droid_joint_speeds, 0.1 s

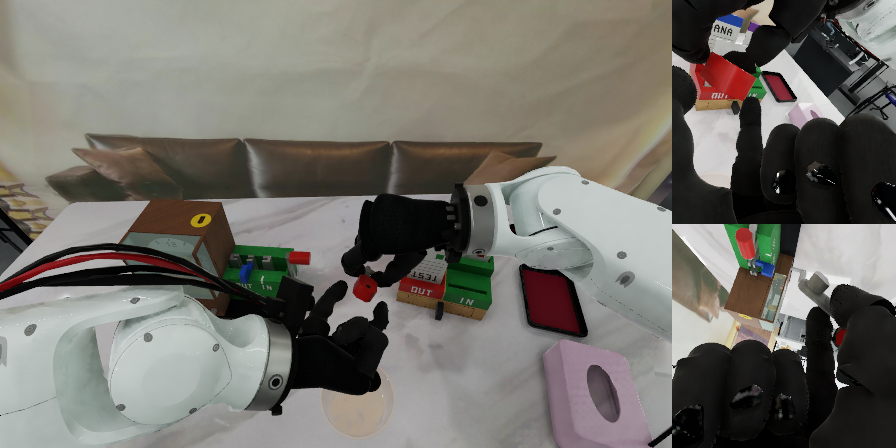R joints -42 -44 31 -89 -54 -48 -14, 433 -50 253, -31 35 -88, -42 -88 -21, 6, tips 5 -150 178, 9 -159 169, -8 -135 90, 7 -131 85, 13 -128 73. L joints 32 -43 -3 -118 171 -13 28, 403 -47 256, 95 -29 -8, -29 -87 -40, 43, tips -35 132 184, -29 183 177, -19 137 89, -7 134 77, 6 123 69. Camera 169 -13 617, 71 0 -70, -1 -100 -1

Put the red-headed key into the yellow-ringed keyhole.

[0.00, 0.01, 0.00, 0.00, 0.01, 0.02, 0.01, 1.00, 0.000, 0.000, 0.000, 0.000, 0.000, 0.000, 0.000, 0.000, 0.000, 0.000, 0.000, 0.000, 0.000, 0.000, 0.000, -0.02, -0.02, 0.02, 0.02, 0.03, 0.02, -0.02, 0.84, 0.094, 0.095, -0.033, 0.072, -0.116, -0.050, 0.000, 0.000, 0.000, 0.000, 0.000, 0.000, 0.000, 0.000, 0.000]
